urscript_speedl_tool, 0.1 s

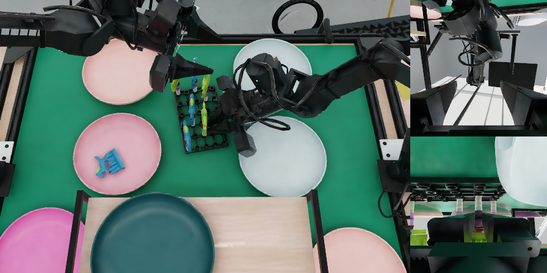R 8 709 323, -86 47 -20, 23 -1 -97, 9. L 14 510 379, 95 17 -26, 26 1 96, 67. Camera 749, 0 92 39, 100 0 0

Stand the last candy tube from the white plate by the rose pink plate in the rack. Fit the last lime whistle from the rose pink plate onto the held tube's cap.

speedl(in_tool([0.000, 0.000, 0.000, 0.00, 0.00, 0.00]), a=5) # right
rq_move(178) # right
speedl(in_tool([0.000, 0.000, 0.000, 0.00, 0.00, 0.00]), a=5) # left
rq_move(37) # left
